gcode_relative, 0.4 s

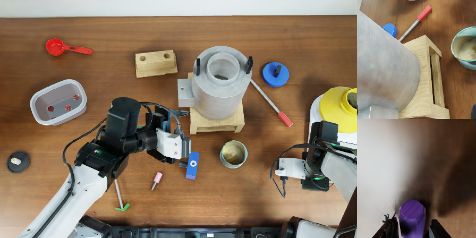R 171 -346 19, -5 -29 -96, 99 -15 -1, 15. L 257 28 202, 34 -80 -49, -84 -2 -54, 84. Camera 30 33 898, 35 1 -94, 1 -100 -1

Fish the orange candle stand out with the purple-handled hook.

T1 G91 G1 X5.0 Y5.3 Z43.2 A1.2 B-0.4 C-0.4 S0.0
T2 G91 G1 X31.3 Y-13.0 Z76.0 A-0.4 B-13.4 C5.4 S84.6
